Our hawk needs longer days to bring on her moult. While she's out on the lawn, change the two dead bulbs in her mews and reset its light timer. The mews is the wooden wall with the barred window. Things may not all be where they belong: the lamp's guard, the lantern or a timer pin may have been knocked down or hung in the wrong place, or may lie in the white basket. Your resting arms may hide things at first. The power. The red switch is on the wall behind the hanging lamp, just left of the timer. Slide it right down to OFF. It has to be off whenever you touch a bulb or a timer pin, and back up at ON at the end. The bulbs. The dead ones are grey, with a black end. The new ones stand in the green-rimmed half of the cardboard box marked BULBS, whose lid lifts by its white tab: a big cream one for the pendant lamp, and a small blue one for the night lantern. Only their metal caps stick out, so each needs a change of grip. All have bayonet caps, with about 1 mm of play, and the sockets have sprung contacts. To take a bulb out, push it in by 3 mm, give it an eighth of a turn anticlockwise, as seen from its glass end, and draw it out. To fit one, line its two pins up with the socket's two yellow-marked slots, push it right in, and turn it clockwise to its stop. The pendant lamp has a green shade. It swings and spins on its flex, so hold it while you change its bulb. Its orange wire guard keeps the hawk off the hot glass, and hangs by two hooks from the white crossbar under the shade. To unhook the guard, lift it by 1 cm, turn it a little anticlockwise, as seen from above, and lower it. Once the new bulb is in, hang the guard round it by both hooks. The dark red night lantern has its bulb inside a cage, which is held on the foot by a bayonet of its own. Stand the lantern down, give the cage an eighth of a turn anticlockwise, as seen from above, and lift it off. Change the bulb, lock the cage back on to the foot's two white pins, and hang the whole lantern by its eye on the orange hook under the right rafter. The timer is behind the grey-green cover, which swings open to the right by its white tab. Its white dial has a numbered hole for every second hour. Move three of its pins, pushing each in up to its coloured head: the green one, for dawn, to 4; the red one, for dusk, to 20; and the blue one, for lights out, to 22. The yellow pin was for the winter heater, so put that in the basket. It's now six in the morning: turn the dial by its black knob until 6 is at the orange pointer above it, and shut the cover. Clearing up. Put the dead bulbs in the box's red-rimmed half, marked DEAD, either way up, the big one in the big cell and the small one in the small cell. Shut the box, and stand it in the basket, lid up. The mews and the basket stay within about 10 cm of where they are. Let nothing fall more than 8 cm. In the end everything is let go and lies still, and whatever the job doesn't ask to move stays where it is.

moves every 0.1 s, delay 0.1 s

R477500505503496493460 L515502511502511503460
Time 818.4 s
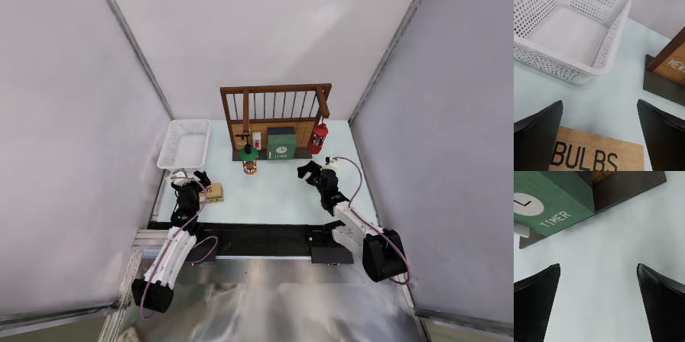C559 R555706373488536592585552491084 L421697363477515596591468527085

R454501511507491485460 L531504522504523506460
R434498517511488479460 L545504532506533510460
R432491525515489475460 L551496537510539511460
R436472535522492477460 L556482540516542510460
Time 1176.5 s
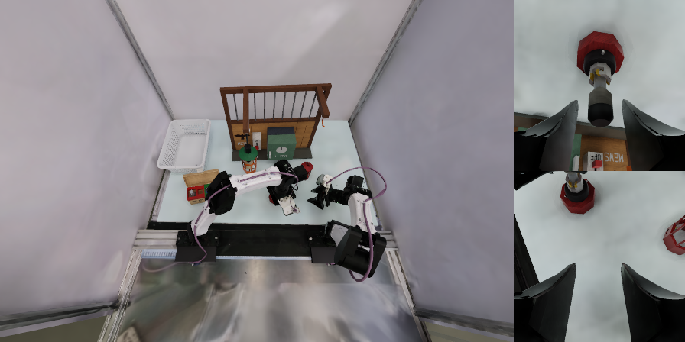C559 R556710341420542542546499589050 L519716348500600500407500463050

L500496500
L500496500
L500496500
L500496500
L500496500
L500496500
L500496500
L500497500
L500498500
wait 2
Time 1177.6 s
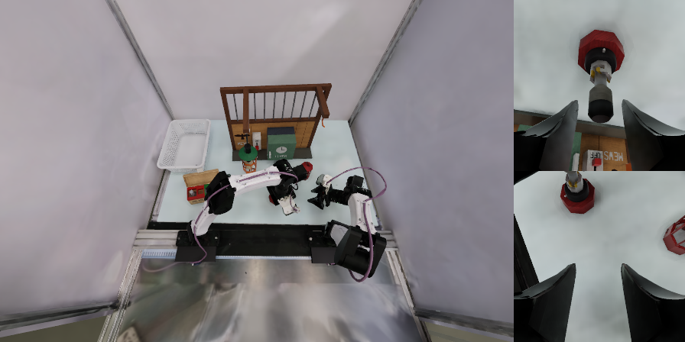C559 R556710341420542542546499589050 L519714348501600501407501463050

hold
L500501500499500500460
L500501500499500500460
L500501500500500500460
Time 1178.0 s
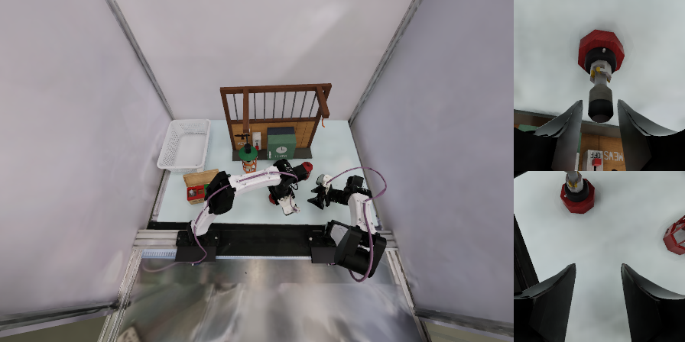C559 R556710341420542542546499589050 L519714348501600501407501463033

L500501500500500500475
L500501500500500500475
L500501500499500500475
L500502500
L500504500
L500505500
L500506500
L500506500
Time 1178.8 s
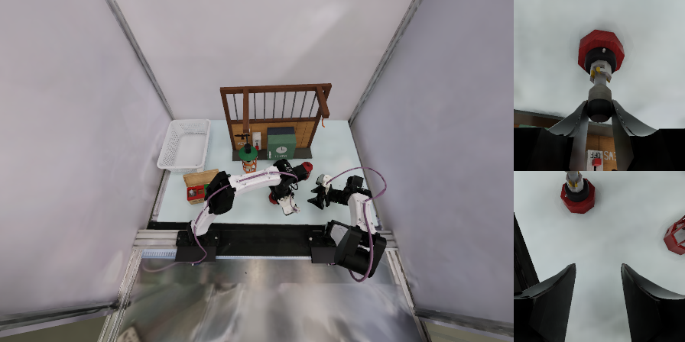C559 R556710341419542542546499589050 L519715348501600501407501463025

L500505500
L500504500499492500490
L500504500499484500490
L500504500499476500490
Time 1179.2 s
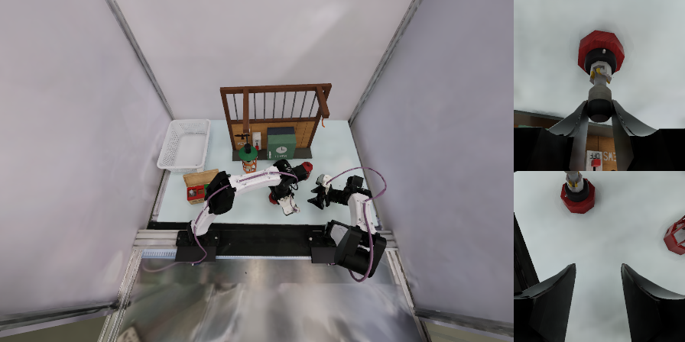C559 R556710341419542542546499589050 L519715348501600501408501461025

L501504500499472500490
L501505500498469501490
L501507501498468502490
L500509500497468502490
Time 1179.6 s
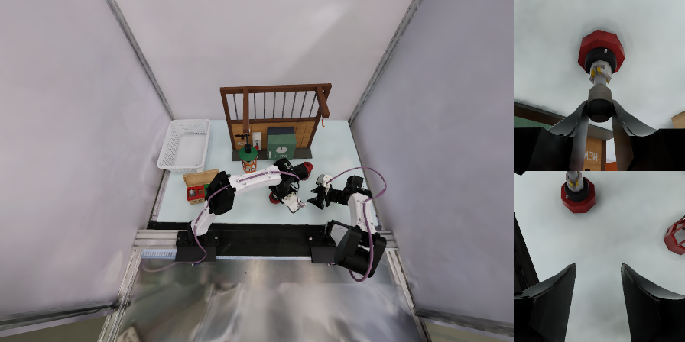C559 R556710341419542542546499589050 L519714348504600502420504440025

L499509500497468502490
L498508499497468502490
L499507500497468502490
L499507501497467502490
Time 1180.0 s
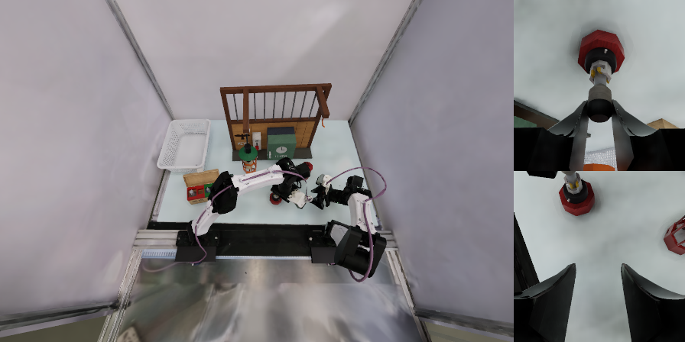C559 R556710341419542542546499589050 L519714347504600502439504420025

L499508502497467502490
L498508503498475502490
L497508503498483503490
L497508503498490503490
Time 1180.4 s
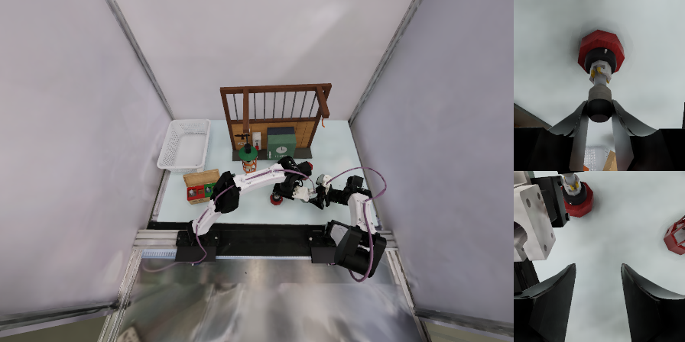C559 R556710341419542542546499589050 L520714347504600502462503408025

L498508504498494503490
L499508505498496502490
L499508505499497502490
L499507505
